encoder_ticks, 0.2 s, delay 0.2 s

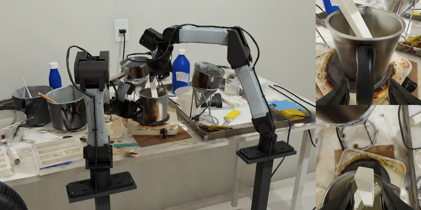R joints 46 115 114 -62 22 45, 378 -8 203, 55 4 -83, -4 -100 -7, 34. L joints -15 83 27 29 48 17, 297 101 121, 38 -87 -31, -90 -42 7, 48. Camera -953 469 675, 87 -32 -38, -35 -94 0
2574,3358,3340,1339,2299,2556,34,1877,2998,2355,2373,2592,2247,48

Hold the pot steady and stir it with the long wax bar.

2574,3279,3347,1309,2303,2554,34,1945,2893,2360,2254,2656,2306,49
